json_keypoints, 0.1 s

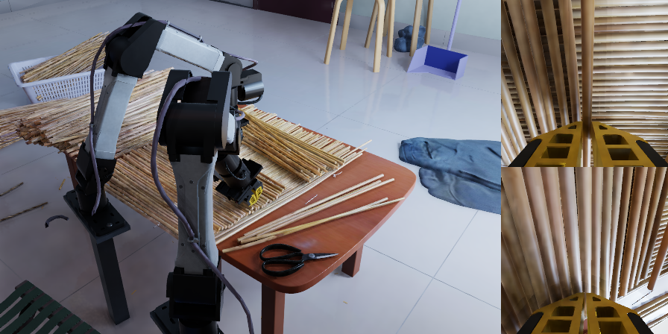R 303 8 28, 51 3 -86, 86 9 51, 0. L 373 208 36, -1 0 -100, 100 9 -1, 5. Camera -242 -688 671, 52 67 -53, 79 -61 0
{"right": {"points": [242.0, 3.6, 131.8, 294.2, 6.7, 23.4, 311.4, 8.5, 33.5]}, "left": {"points": [374.1, 207.6, 156.2, 385.2, 209.3, 36.1, 360.2, 207.0, 36.3]}}

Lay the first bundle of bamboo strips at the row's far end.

{"right": {"points": [237.9, 4.7, 123.7, 285.1, 8.6, 13.0, 302.6, 10.7, 22.4]}, "left": {"points": [373.6, 208.6, 155.6, 382.3, 208.9, 35.5, 362.5, 206.4, 35.7]}}
